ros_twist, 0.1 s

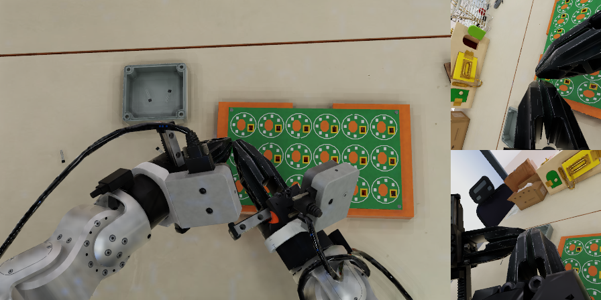R 317 21 118, 85 53 0, 50 -80 -32, 1. L 323 41 113, 61 -60 -52, -75 -23 -62, 2. Camera 163 -12 690, 26 9 -96, 1 -100 -8

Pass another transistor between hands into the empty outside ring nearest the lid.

right_twist: {linear: {x: -0.008, y: 0.006, z: 0.005}, angular: {x: -0.02, y: -0.04, z: 0.04}}
right_gripper: {position: 0.000}
left_twist: {linear: {x: 0.000, y: 0.000, z: 0.000}, angular: {x: 0.00, y: 0.00, z: 0.00}}
left_gripper: {position: 0.015}
